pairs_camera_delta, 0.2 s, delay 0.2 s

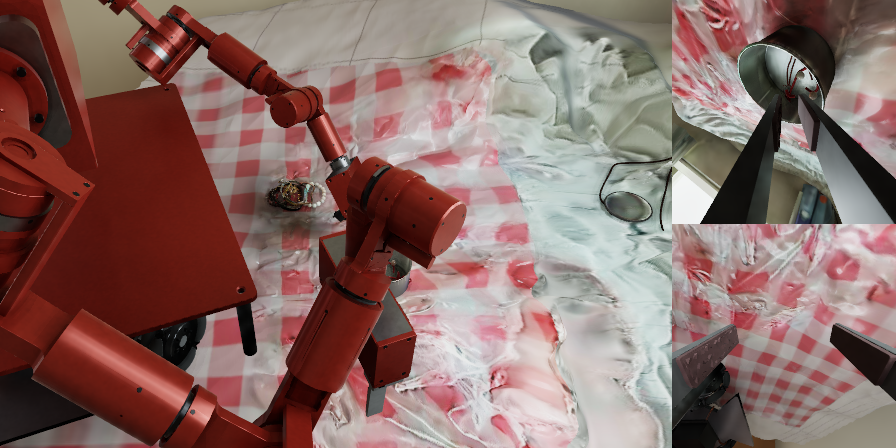R 27 185 776, -2 73 68, 37 64 -68, 94. L 87 45 1156, 45 88 17, 14 -25 96, 16. Camera 892, 0 -72 -69

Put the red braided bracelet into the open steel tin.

R: position x=+0 y=+0 z=+0 rotation rx=+0.0 ry=+0.0 rz=-0.1 | L: position x=-14 y=-51 z=-36 rotation rx=+0.2 ry=-0.1 rz=+0.1 grip=-1
